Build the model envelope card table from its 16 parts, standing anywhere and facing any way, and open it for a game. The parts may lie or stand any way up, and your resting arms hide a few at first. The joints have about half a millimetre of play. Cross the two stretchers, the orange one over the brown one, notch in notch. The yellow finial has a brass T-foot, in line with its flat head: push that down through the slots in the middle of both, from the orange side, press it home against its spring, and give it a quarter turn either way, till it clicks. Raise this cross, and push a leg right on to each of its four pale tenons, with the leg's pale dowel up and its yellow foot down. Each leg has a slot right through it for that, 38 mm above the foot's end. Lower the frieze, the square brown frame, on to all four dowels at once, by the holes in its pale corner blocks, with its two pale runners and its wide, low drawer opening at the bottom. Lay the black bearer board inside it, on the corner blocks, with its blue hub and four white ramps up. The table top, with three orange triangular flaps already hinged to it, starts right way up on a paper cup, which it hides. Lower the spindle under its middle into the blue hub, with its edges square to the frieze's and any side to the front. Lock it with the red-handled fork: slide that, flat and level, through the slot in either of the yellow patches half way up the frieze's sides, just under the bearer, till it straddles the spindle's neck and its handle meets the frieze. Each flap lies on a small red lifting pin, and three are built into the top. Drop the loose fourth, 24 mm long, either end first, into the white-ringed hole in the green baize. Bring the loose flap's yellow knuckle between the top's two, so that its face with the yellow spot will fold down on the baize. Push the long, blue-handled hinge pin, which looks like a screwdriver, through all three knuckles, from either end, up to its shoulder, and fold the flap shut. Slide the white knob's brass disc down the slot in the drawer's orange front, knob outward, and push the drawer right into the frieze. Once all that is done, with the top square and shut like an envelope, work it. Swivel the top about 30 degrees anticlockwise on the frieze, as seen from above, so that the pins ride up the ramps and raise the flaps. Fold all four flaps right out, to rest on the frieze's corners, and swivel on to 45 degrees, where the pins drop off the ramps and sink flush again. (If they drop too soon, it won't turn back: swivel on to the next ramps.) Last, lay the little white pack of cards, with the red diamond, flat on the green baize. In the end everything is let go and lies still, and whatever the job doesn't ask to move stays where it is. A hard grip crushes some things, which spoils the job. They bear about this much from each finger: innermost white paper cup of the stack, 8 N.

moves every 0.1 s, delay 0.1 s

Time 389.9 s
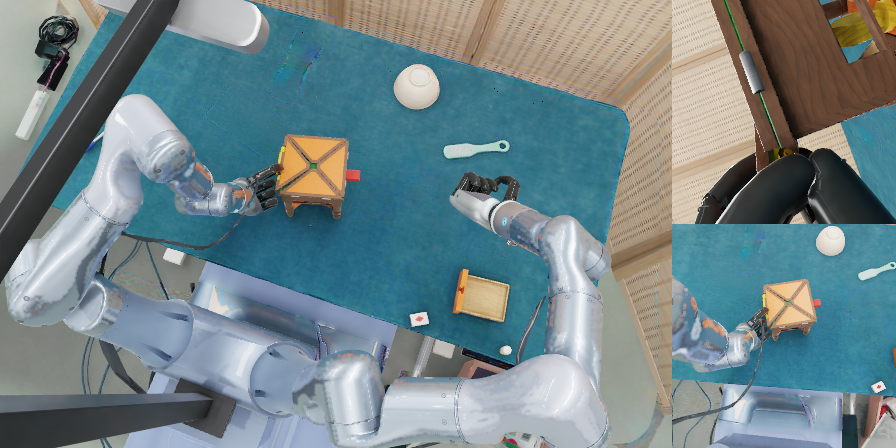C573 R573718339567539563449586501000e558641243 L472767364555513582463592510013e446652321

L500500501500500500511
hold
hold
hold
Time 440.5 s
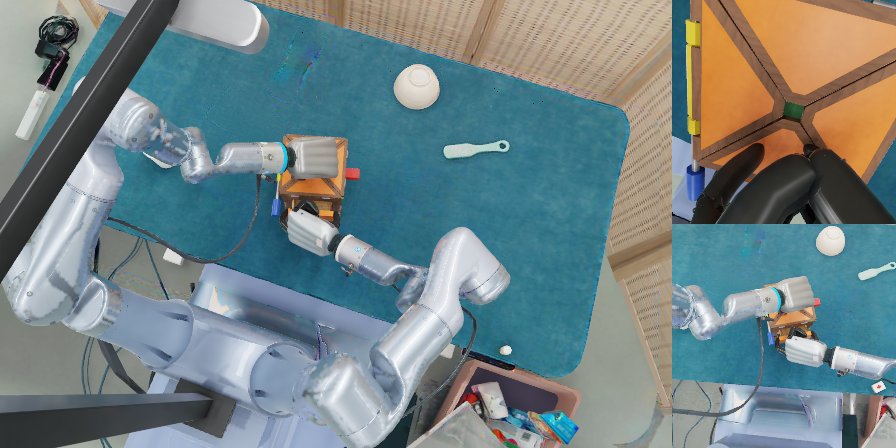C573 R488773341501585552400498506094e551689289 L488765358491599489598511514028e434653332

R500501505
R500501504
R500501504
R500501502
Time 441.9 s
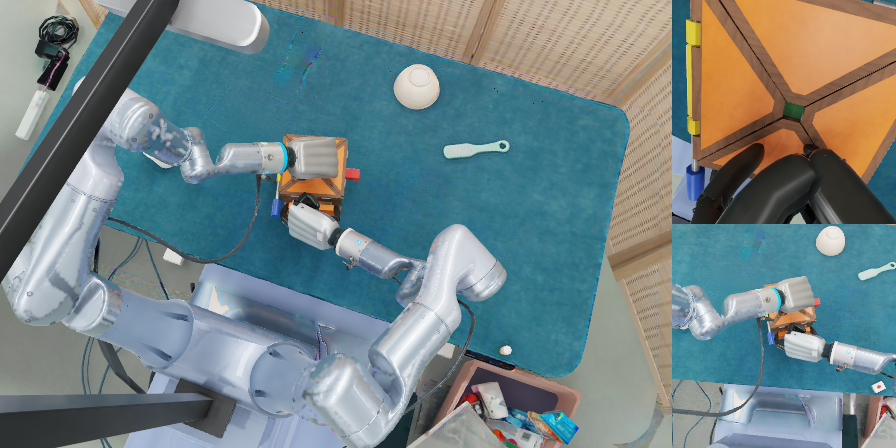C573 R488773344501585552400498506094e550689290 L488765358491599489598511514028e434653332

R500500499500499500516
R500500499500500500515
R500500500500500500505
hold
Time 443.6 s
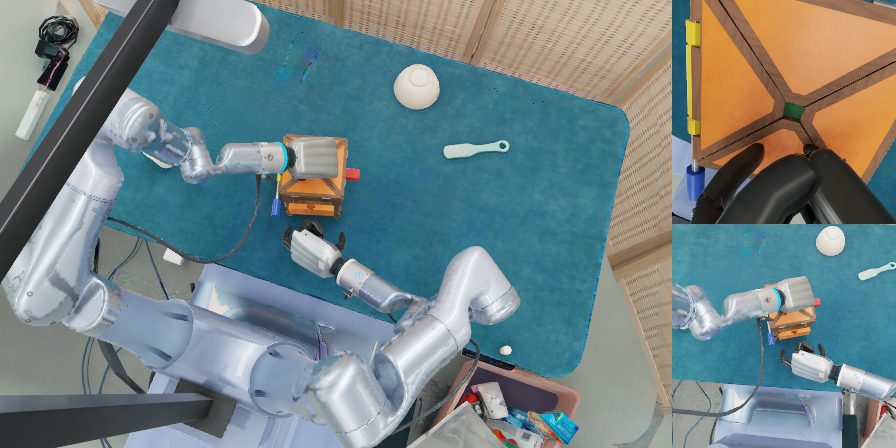C573 R492776329506585552401497516100e557694280 L488765358491599489598511514028e434653332

R521503478497513502500
R523502480498513502500
R528501479499515502500
R526502480498513502500
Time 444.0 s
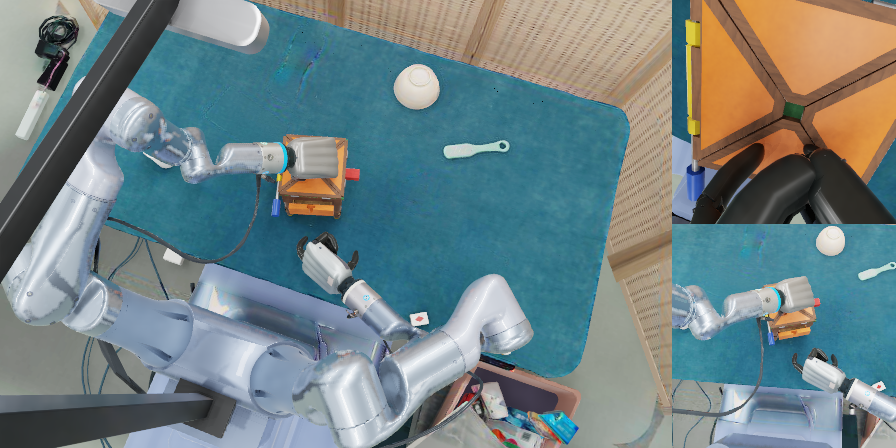C573 R502777321514586549406495534100e562698270 L488765358491599489598511514028e434653332

R526501481498513502500
R530500481499514501500
R527501482498513501500
R528501482498513501500
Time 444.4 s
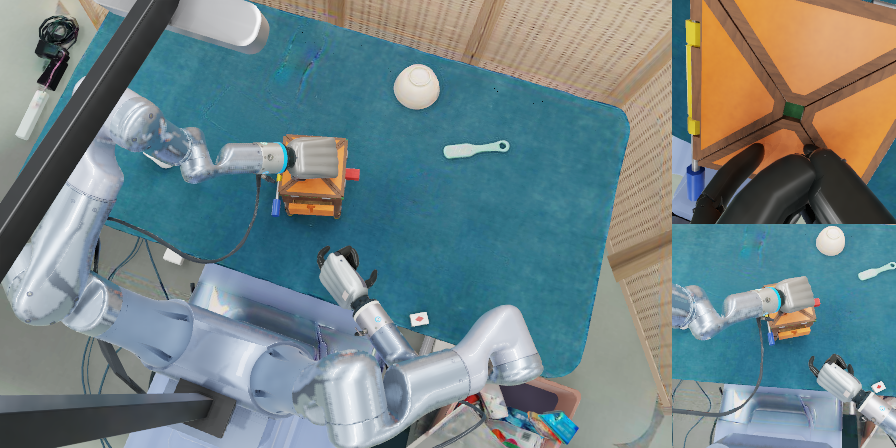C573 R512777313520588544414494550100e565700259 L488765358491599489598511514028e434653332

R531500481499514501500
R529501483499513501500
R528501483499513501500
R531501482499514501500
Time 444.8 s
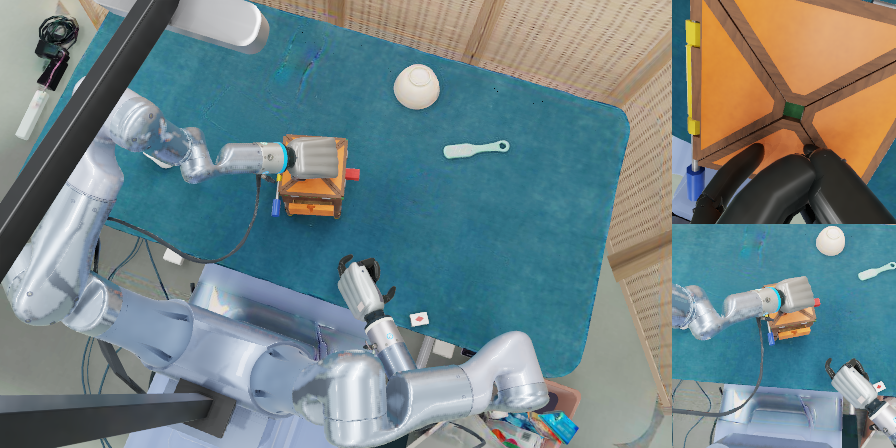C573 R522777307525589539424493565100e566701250 L488765358491599489598511514028e434653332

R529501483498513501500
R530501483498513501500
R532500482499514501500
R530501484499513500500
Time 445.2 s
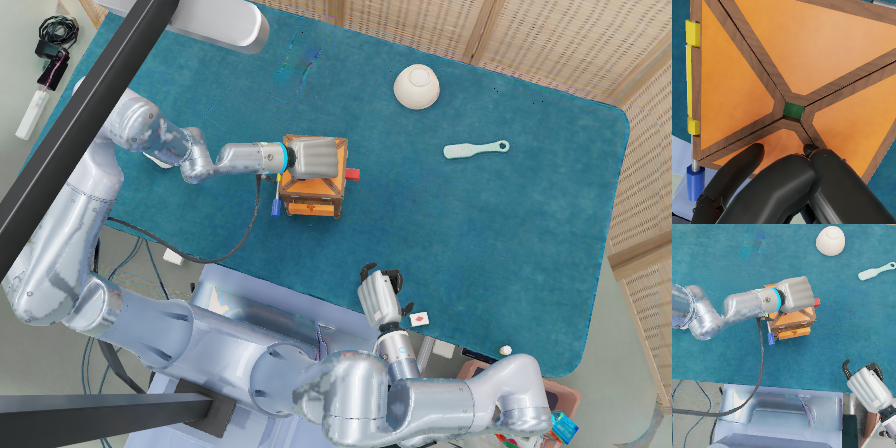C573 R534777300530590532438493578100e567700242 L488765358491599489598511514028e434653332

R530502484498513501500
R532501483499514501500
R530500485499513500500e499496481
R530501485499513501500
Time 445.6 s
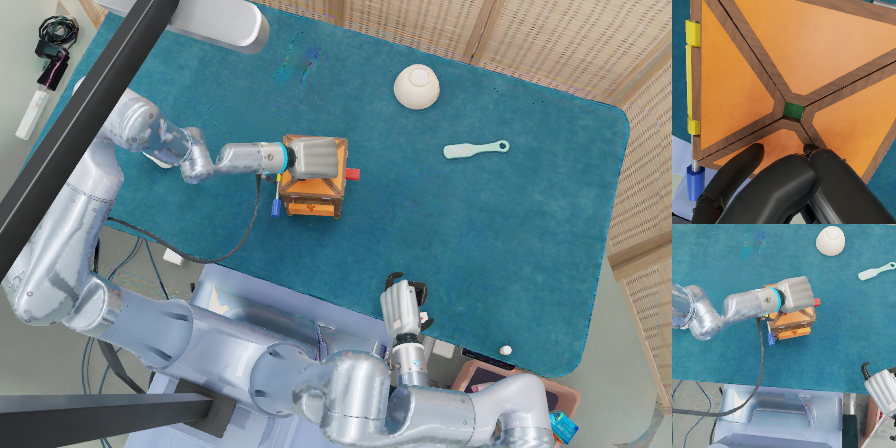C573 R545778294534591525452494588101e566699236 L488765358491599489598511514028e434653332

R533501484499514501500
R530501486499513500500
R530501486499513500500
R532501485499514501500
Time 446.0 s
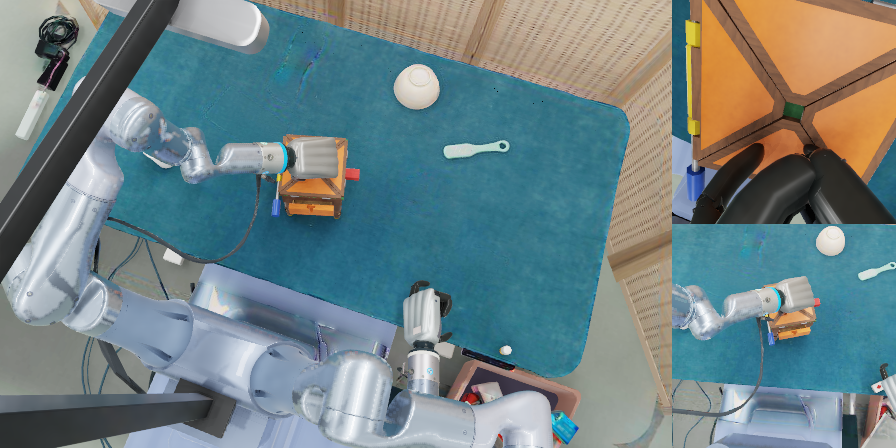C573 R556779288535592517469495595101e566698231 L488765358491599489598511514028e434653332

R530501486499513500500
R530502486499513500500
R532503485499514501500
R529502487499512500500
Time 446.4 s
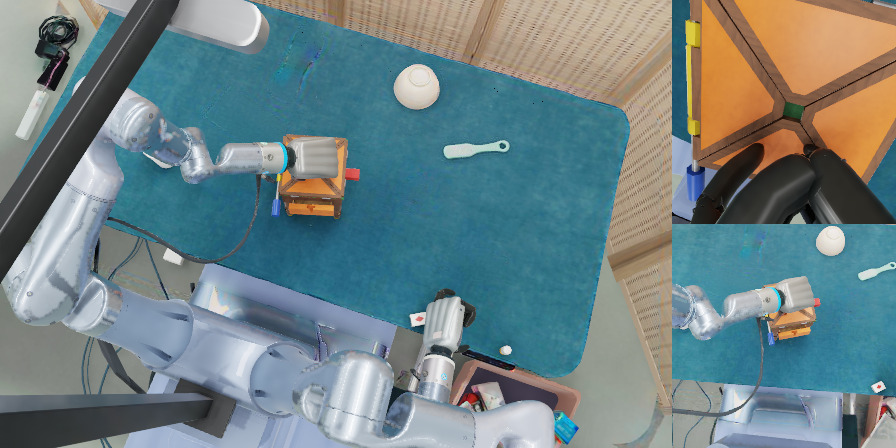C573 R568781282536593508488496599101e565697228 L488765358491599489598511514028e434653332

R528503487499513500500
R531505485499515501500
R527504487499512501500
R525506489499511500500
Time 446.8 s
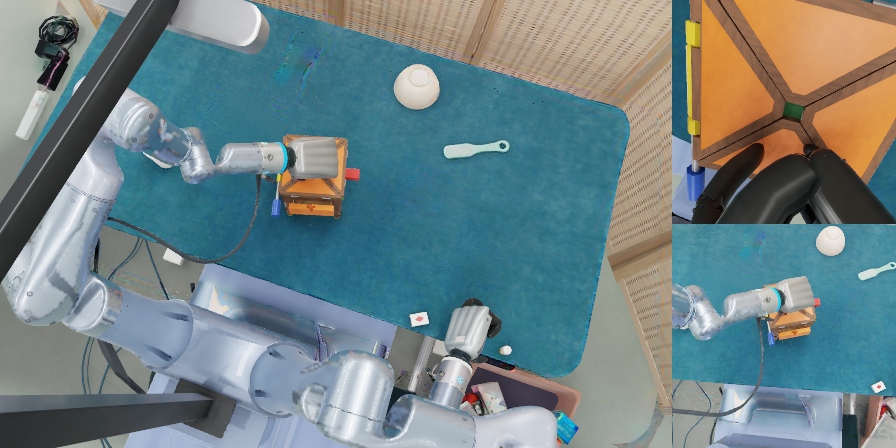C573 R579782277536593501505497600101e565697227 L488765358491599489598511514028e434653332

R525508489499512500500
R522508489499511501500
R513505494499507501500
R509507495499505500500
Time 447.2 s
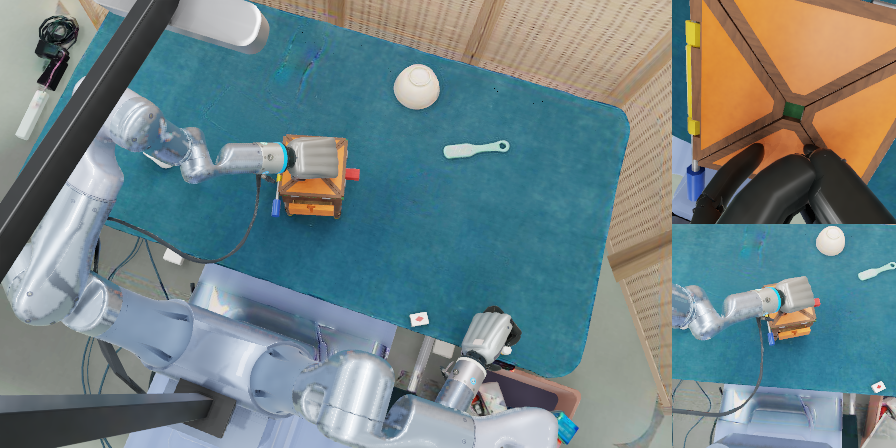C573 R587785273535594494519499598101e565697227 L488765358491599489598511514028e434653332

R508509497500505500500
R507510497500504501500
R506507497500503501500
R505506498500503500500
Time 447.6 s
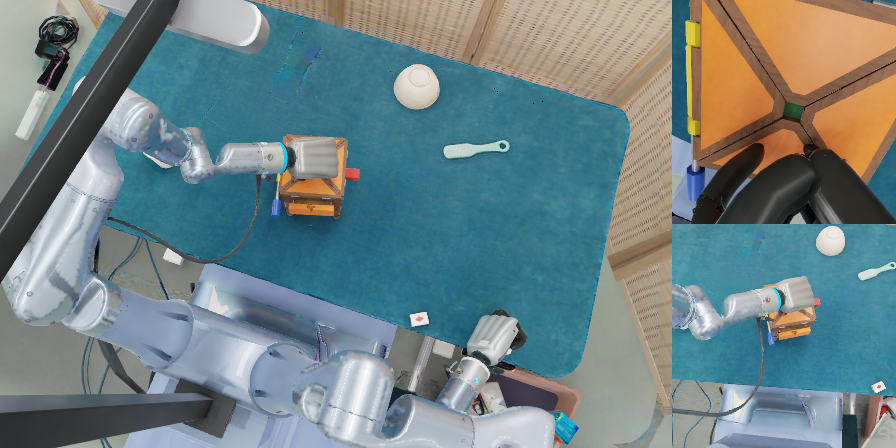C573 R590788272534594492524499597101e564699227 L488765358491599489598511514028e434653332

R504506498500503500500
R504506498500503500500
R505506498500503500500
R503505498
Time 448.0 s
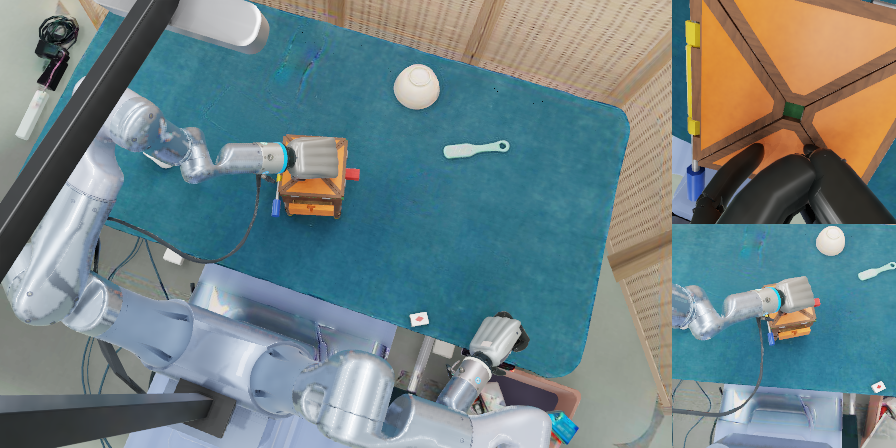C573 R592791271534594491528499596101e564701227 L488765358491599489598511514028e434653332

R501502499
hold
hold
hold
R500500500499501501460
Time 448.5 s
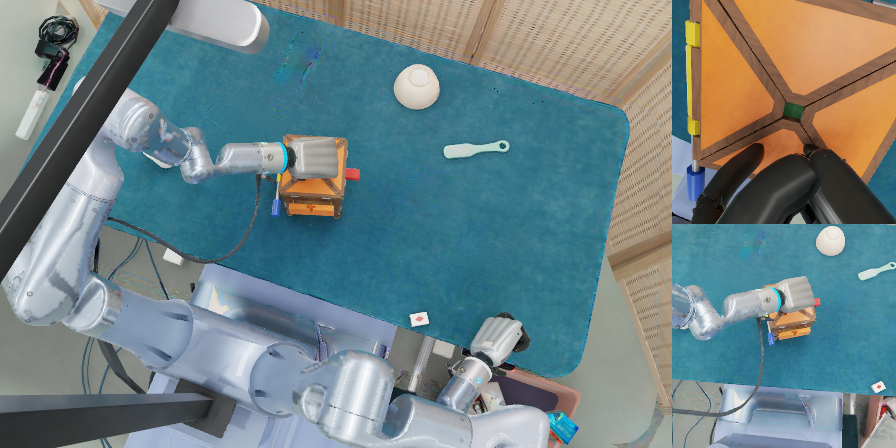C573 R592791271534594491528499596101e564701227 L488765358491599489598511514028e434653332

R500500499499500501460
R501499501500500500460
R501500500500500499477
R501500499500500500488
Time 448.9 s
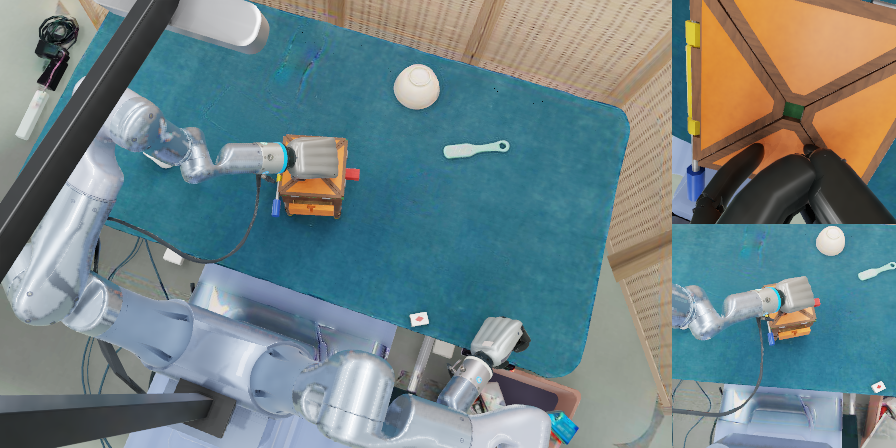C573 R592791271533594490529499596038e564701227 L488765358491599489598511514028e434653332

R500500500
hold
hold
hold
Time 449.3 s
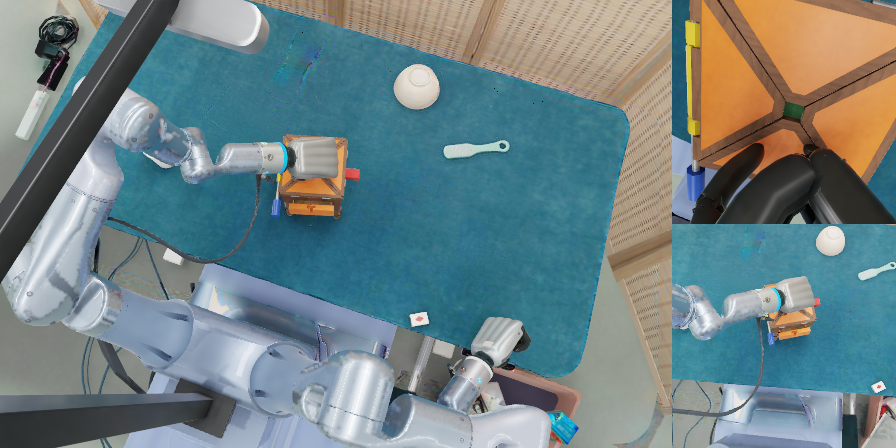C573 R592791271533594491529499596037e564702227 L488765358491599489598511514028e434653332

hold
R501507499
R502513499
R501514499
R500508499
R501507500
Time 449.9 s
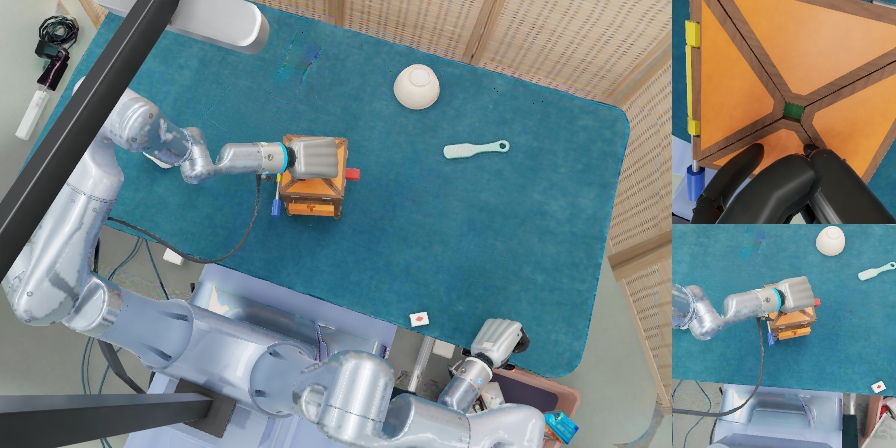C573 R593795270533594490529500596037e563704227 L488765358491599489598511514028e434653332

R501508500
R500508500
R500506500
R500506500
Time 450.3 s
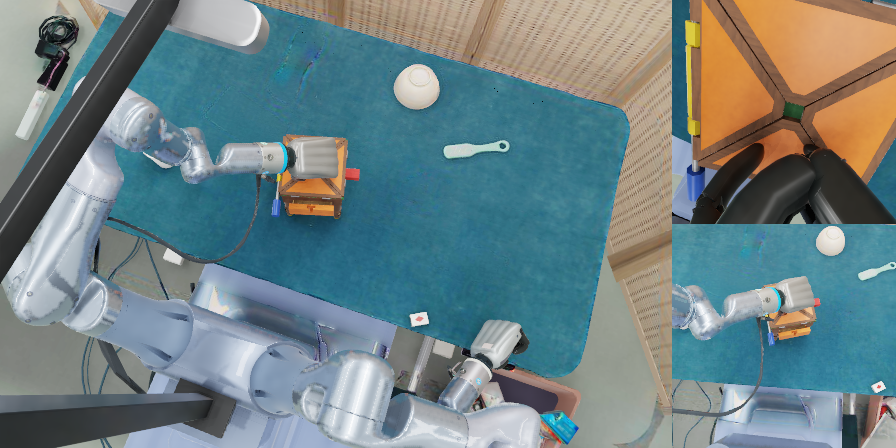C573 R593798270533594490529500596037e562706228 L488765358491599489598511514028e434653332

R501507500
R500506500
R500503500
hold
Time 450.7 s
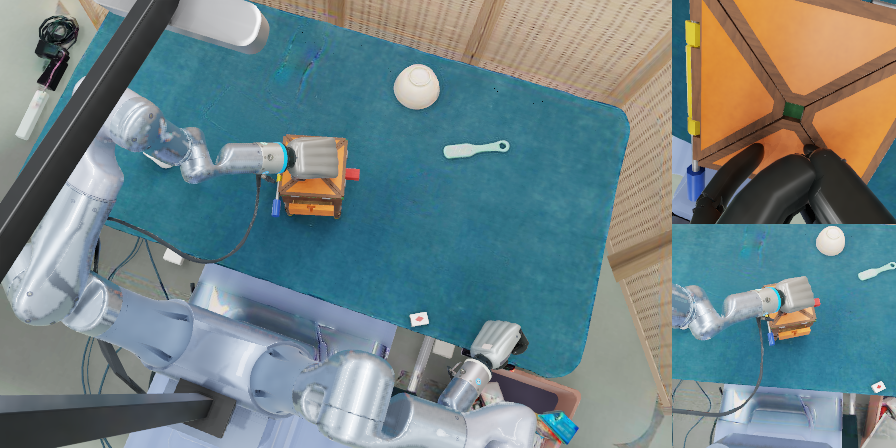C573 R594799270533594490529500596037e561707228 L488765358491599489598511514028e434653332

hold
hold
R499500500500500500464
R499500500500500500464
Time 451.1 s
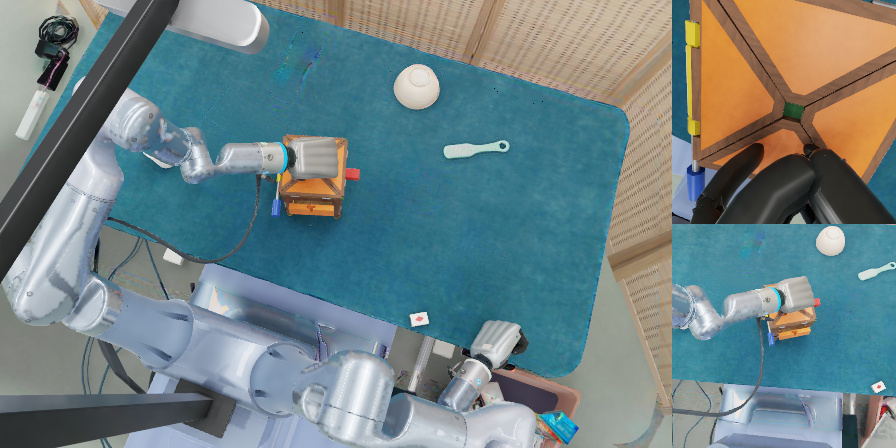C573 R594800270533594490529500596016e561707228 L488765358491599489598511514028e434653332

R499500500500500500487
R500500500500500500487
R500500500500500500487
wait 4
R500488500
R500476500
R498469503501497495490
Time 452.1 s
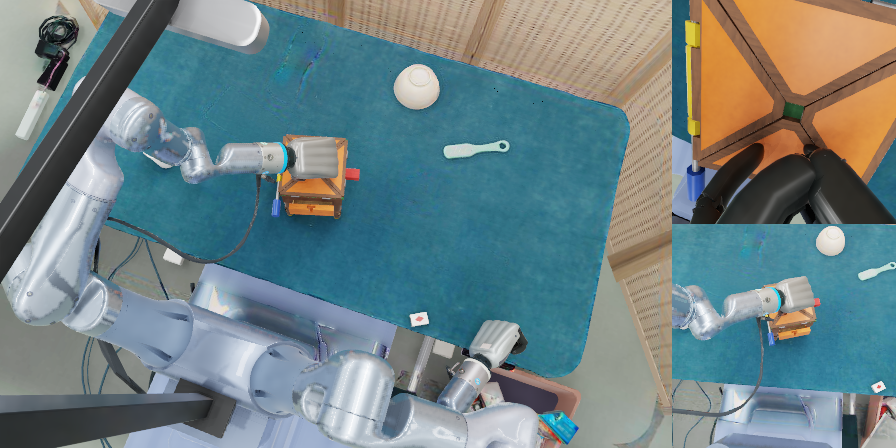C573 R593795270533594490528500596017e562705227 L488765358491599489598511514028e434653332

R493469505502493492490
R484475509503489490490
R482479510503488487490
R476484513503487487490
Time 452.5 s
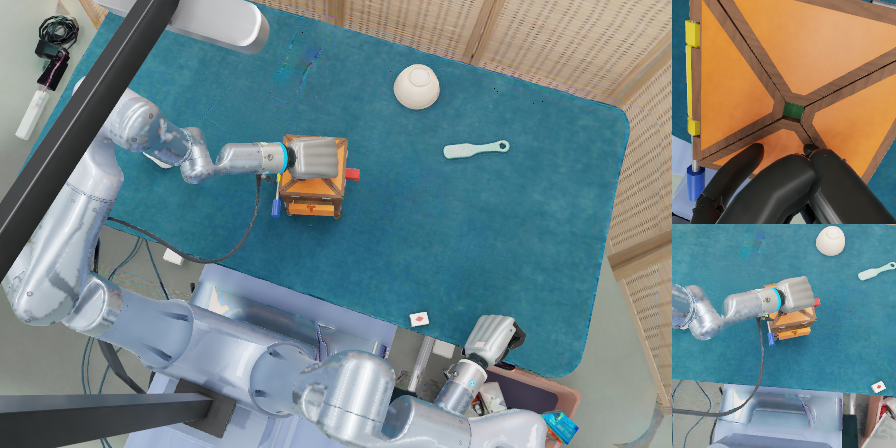C573 R588785274547588499514494599017e562704225 L488765358491599489598511514028e434653332

R475485514503487487490
R474486515504487487490
R474487516504487487490
R473488516503487486490
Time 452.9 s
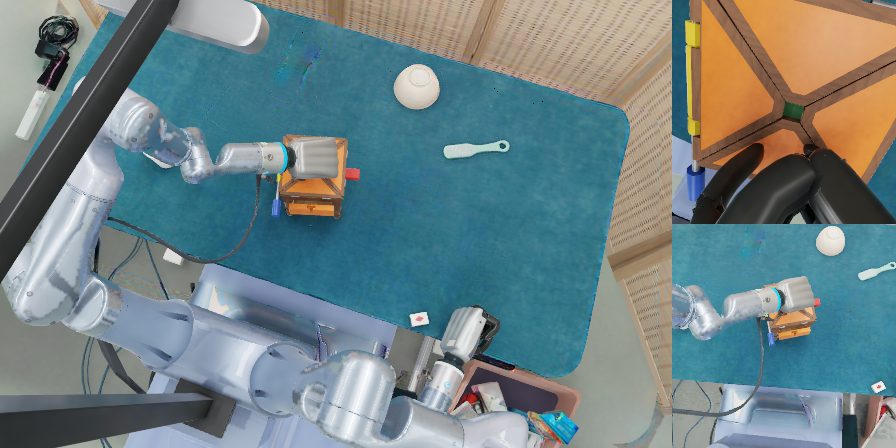C573 R577779281562577513493488599017e558711225 L488765358491599489598511514028e434653332

R473488517503487486490
R472489517503487487490
R472489518503487487490
R471489519503486487490
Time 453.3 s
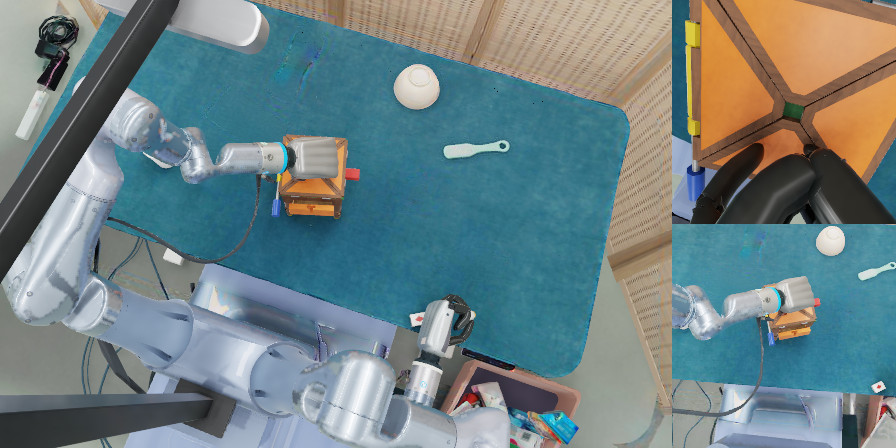C573 R566774287573563528472488595017e555716227 L488765358491599489598511514028e434653332

R471489519504486487490
R471490519504486487490
R470490519503486486490
R470490519503486486490
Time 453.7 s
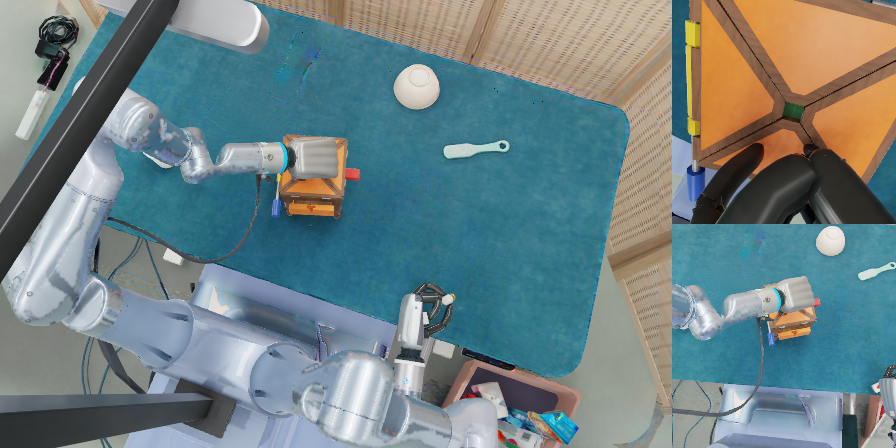C573 R554769295576546546452492588017e553720230 L488765358491599489598511514028e434653332

R470491519503486487490
R470492520503486487490
R470493520503486487490
R470493520503486487490
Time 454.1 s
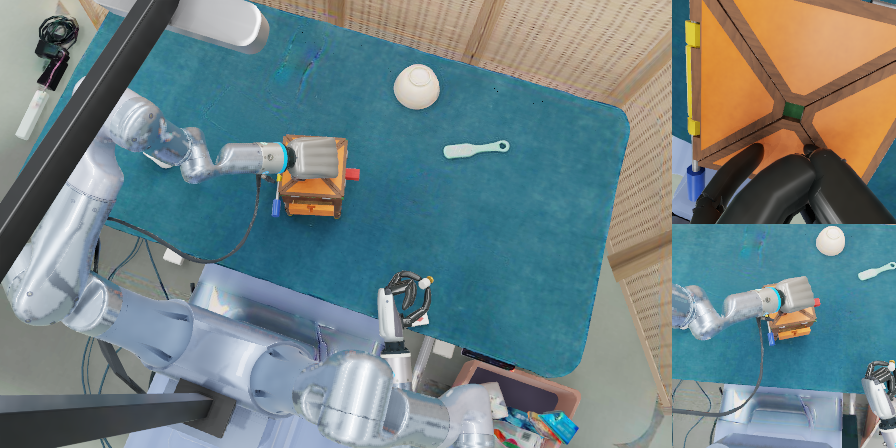C573 R542766302573529562436499577017e553722236 L488765358491599489598511514028e434653332

R470493519503486486490
R470493519503485486490
R470494520502485487490
R471494520502486486490
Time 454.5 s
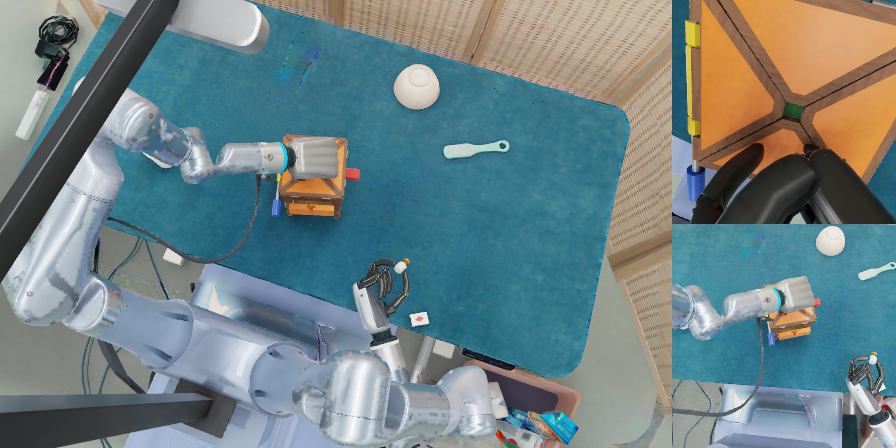C573 R530763310563513576423510563017e554722243 L488765358491599489598511514028e434653332

R471494519503486486490
R471494519503486486490
R471494519503486486490
R471495519503486487490
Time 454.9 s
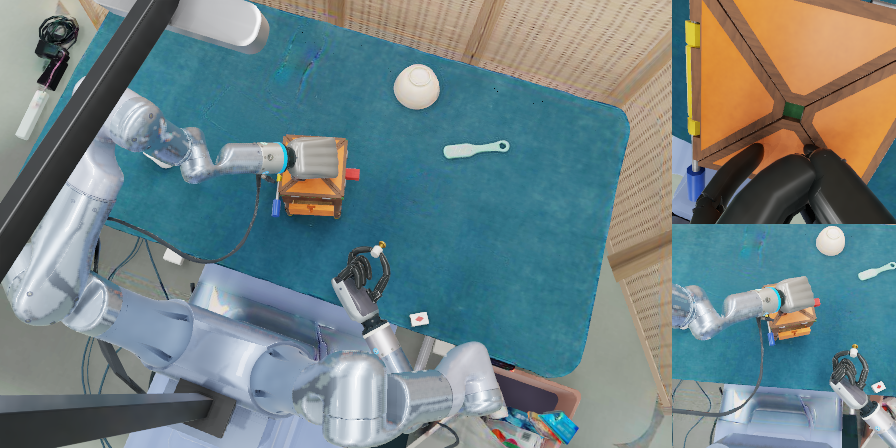C573 R518761317549498587416525548017e556719253 L488765358491599489598511514028e434653332

R472495520503486486490
R473495520503486486490
R473496520503486486490
R473497519503486486490
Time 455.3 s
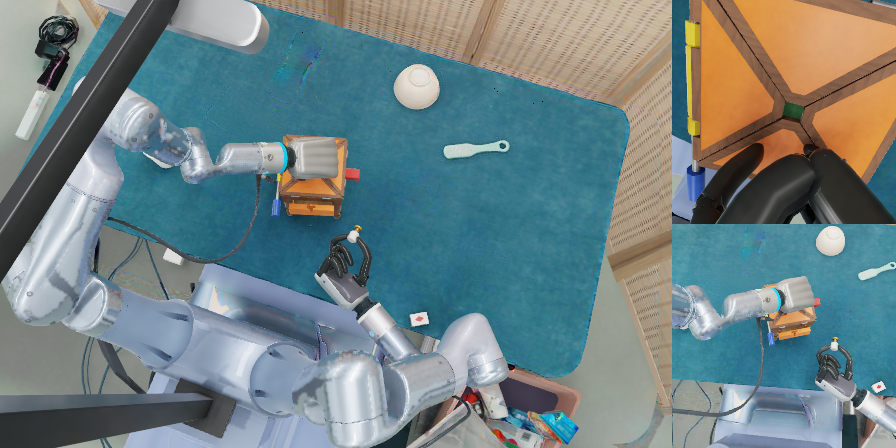C573 R506760324529487595414540532017e557713264 L488765358491599489598511514028e434653332

R473497519503486486490
R474498518504486486490
R474499518504486486490
R476502517503486485490
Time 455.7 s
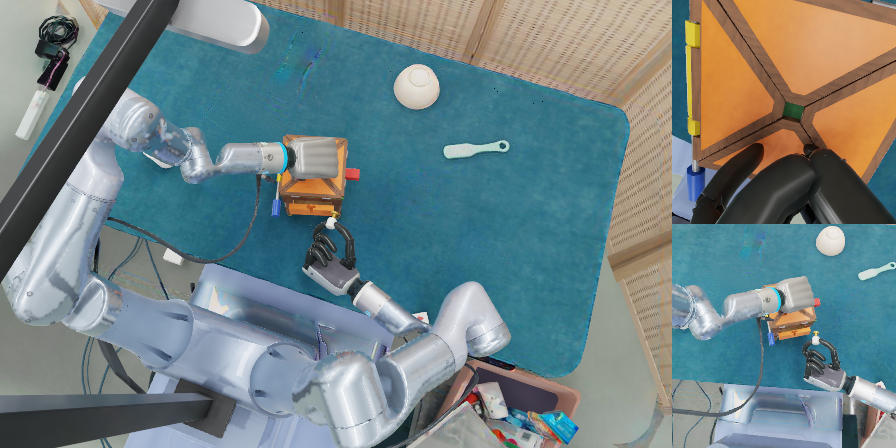C573 R495760331507479598418555517017e556707275 L488765358491599489598511514028e434653332

R479502516503487486490
R487501510503492491490
R491505508502493493490e496495508
R492508507502493493490
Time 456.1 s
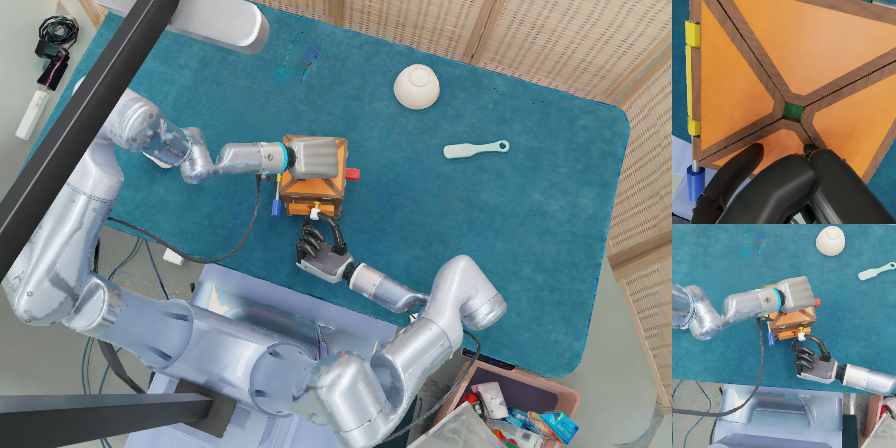C573 R489761335490477597425566508017e553702282 L488765358491599489598511514028e434653332

R493507508503494493490
R494505506502496496490
R497505503
R499507501
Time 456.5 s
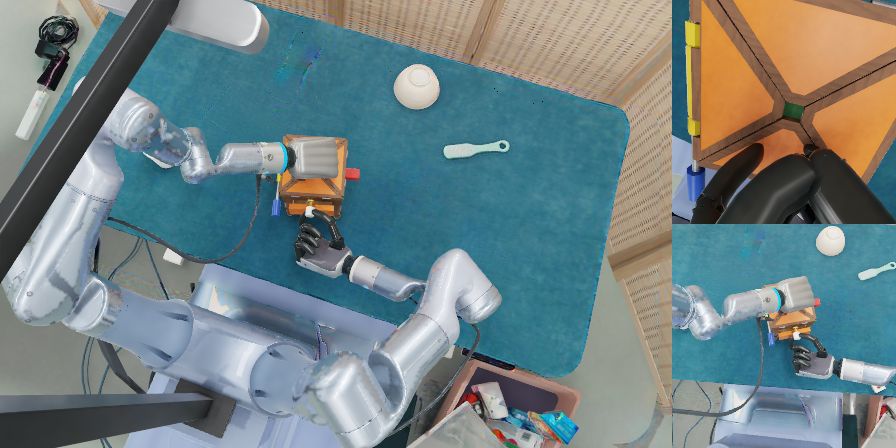C573 R487764337483476596429570505017e551702284 L488765358491599489598511514028e434653332

R500507500
R500507500
R500507500
R500506500
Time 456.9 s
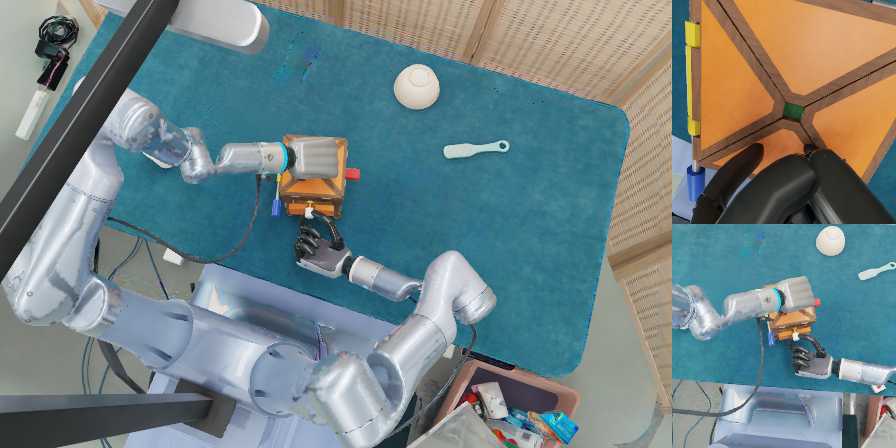C573 R487767337483475595429570505017e550704284 L488765358491599489598511514028e434653332

R501503500
hold
hold
hold
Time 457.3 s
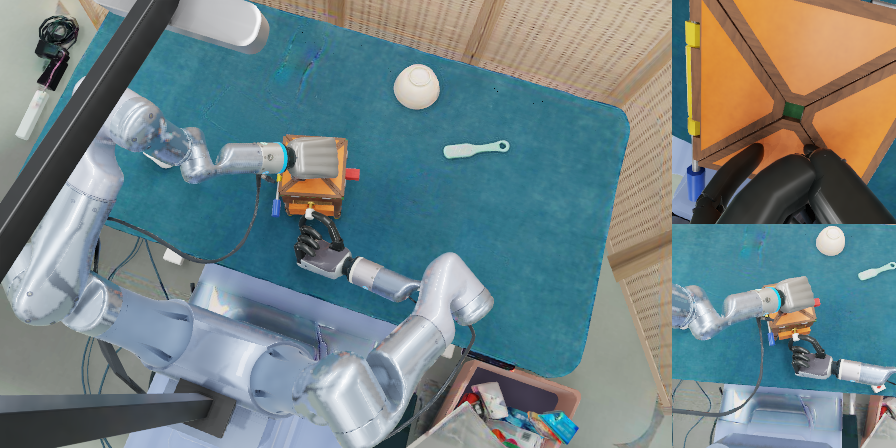C573 R487768337483475595429570505017e550705284 L488765358491599489598511514028e434653332

R501503499500499499490
R501505499499497499490
R501505499
hold
hold
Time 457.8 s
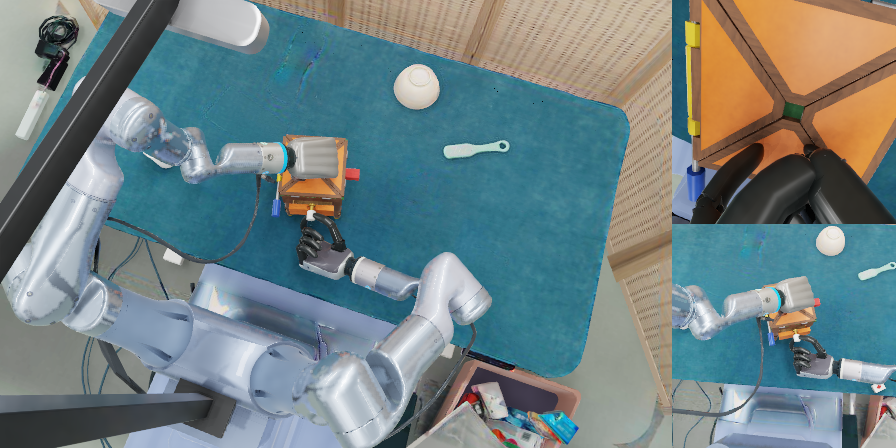C573 R487769337480477595429571503017e549706284 L488765358491599489598511514028e434653332

hold
hold
R499499500501499501490
hold
R500501500
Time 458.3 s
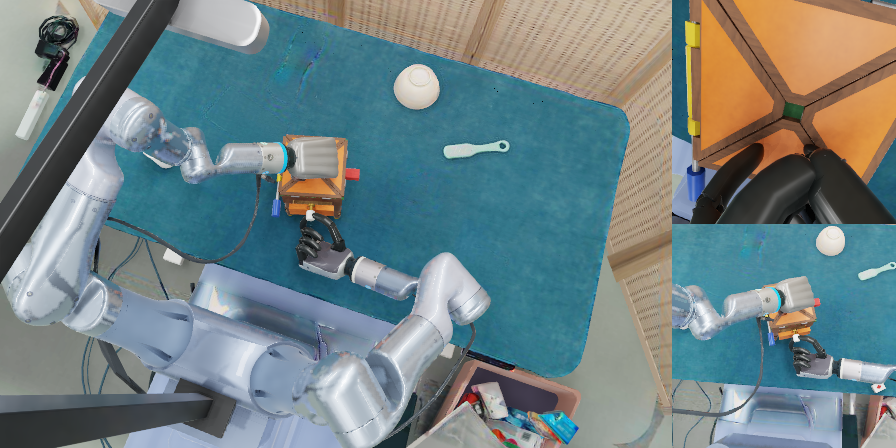C573 R487769337480476595429570503017e549707284 L488765358491599489598511514028e434653332

hold
R500503500
R500504500
R500506500
